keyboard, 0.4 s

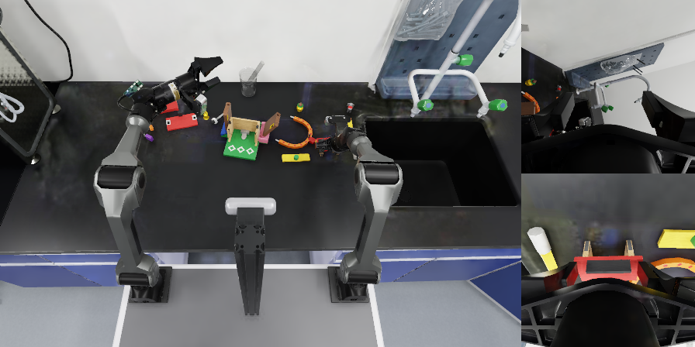R 285 978 683, -5 88 47, -100 -1 -8, 79. L -117 669 730, 82 2 57, 18 -96 -22, 86. Camera 1038, 2 87 50, 100 -2 0

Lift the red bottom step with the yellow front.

R> d1 e1 x55
